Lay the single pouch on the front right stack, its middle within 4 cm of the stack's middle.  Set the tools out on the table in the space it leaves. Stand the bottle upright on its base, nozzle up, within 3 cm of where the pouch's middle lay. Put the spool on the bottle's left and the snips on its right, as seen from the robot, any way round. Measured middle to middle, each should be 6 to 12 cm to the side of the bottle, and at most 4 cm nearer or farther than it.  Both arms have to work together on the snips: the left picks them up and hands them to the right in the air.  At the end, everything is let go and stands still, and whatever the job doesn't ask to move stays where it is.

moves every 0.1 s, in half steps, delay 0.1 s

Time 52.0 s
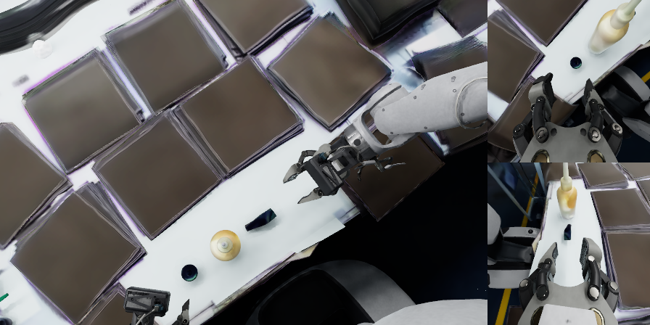C579 R525716275427545448443501582044e618624301 L467716223508577563599499488055e443615125

L489484494
L494494501
hold
hold
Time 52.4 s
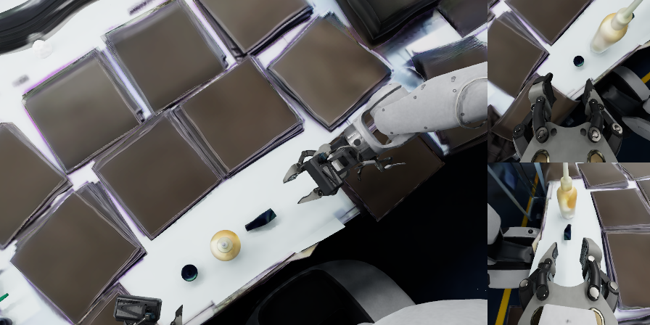C579 R525716275427545448443501582044e618624301 L465713222507577564599499490055e448616118

hold
hold
hold
hold
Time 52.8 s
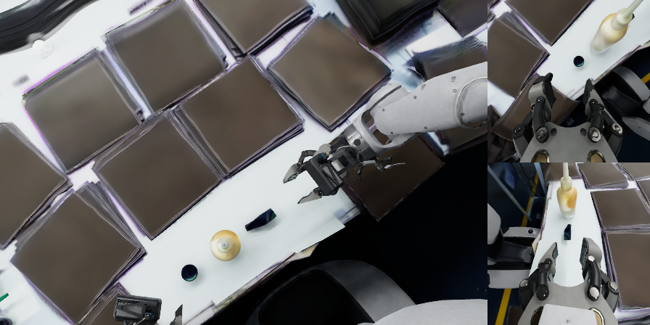C579 R525716275427545448443501582044e618624301 L465713222507577564599499490055e448616118

hold
hold
hold
hold
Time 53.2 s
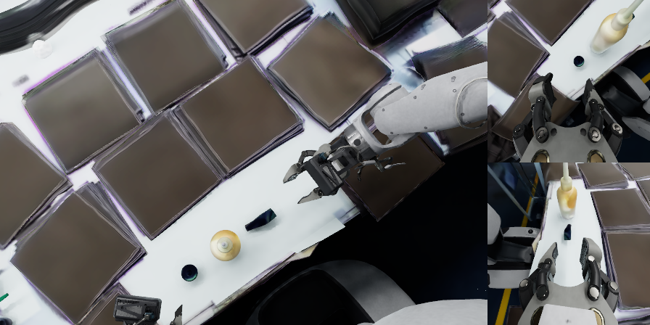C579 R525716275427545448443501582044e618624301 L465713222507577564599499490055e448616118

hold
hold
hold
hold
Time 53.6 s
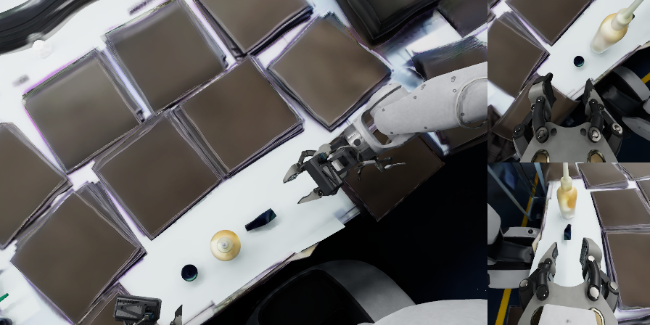C579 R525716275427545448443501582044e618624301 L465713222507577564599499490055e448616118

done
